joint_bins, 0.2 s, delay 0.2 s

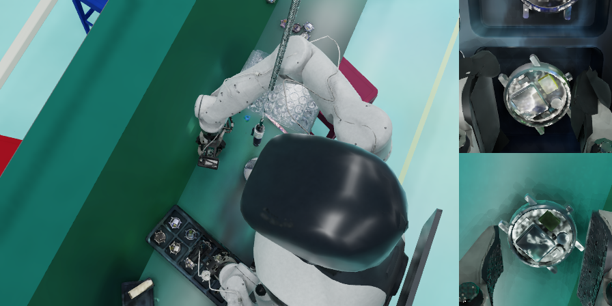R joints -15 -50 -21 -76 -58 -43 13, 374 -166 16, -9 37 -93, 97 24 0, 43. L joints 103 -51 -45 -119 68 36 -49, 188 159 17, 36 -10 -93, -25 -97 1, 37. Camera 176 90 1372, 10 -21 -97, -91 -43 0

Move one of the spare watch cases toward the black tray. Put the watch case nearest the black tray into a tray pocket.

128 128 128 128 128 128 128 127 128 128 128 128 128 128 129 110
